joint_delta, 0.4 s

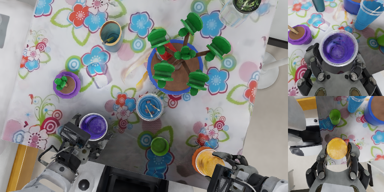R joints -55 -3 13 -131 -56 -21 14, 192 -156 110, 9 66 -74, 99 -12 1, 59. L joints 114 -40 -42 -113 57 36 16, 215 182 40, 83 -25 -51, -29 -96 0, 96. Camera 281 65 849, 6 0 -100, 24 -97 2

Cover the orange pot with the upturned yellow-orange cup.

R492479493521485507490493 L498496501503502499503501
